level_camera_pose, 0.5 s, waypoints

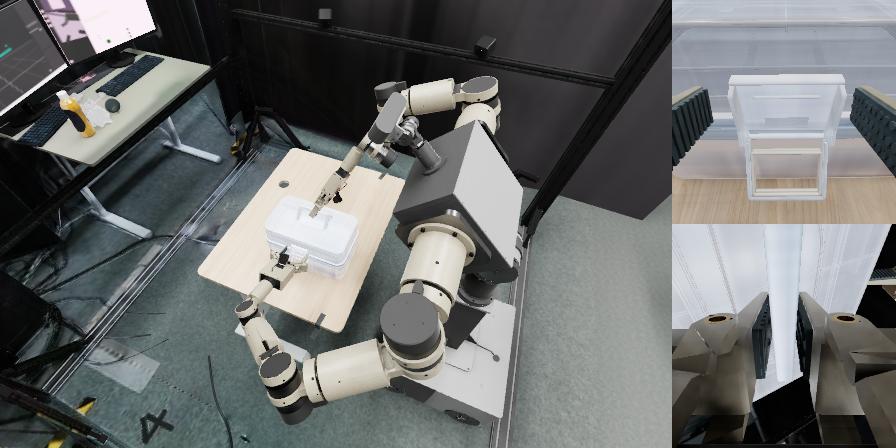R -75 958 801, -54 80 -27, -34 -49 -80, 12. L -133 1023 681, 37 37 85, 92 0 -39, 75. Camera 1166, 0 79 62, 100 0 0
R481739450446580473466451420012 L467756420537537585592500461075

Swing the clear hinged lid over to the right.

R481739450447580474465451420000 L468756421536537585592500461053
